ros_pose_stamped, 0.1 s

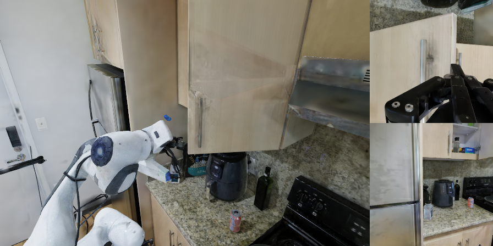R 242 -124 690, 88 31 -35, -33 94 0, 0. Camera -156 -664 1048, 57 72 -40, 79 -62 0
pose: {position: {x: 0.2415, y: -0.1240, z: 0.6895}, orientation: {x: -0.136, y: 0.810, z: 0.097, w: 0.562}}
gripper: {position: 0.0002}

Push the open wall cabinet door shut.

pose: {position: {x: 0.2713, y: -0.1540, z: 0.6818}, orientation: {x: -0.174, y: 0.811, z: 0.115, w: 0.547}}
gripper: {position: 0.0004}
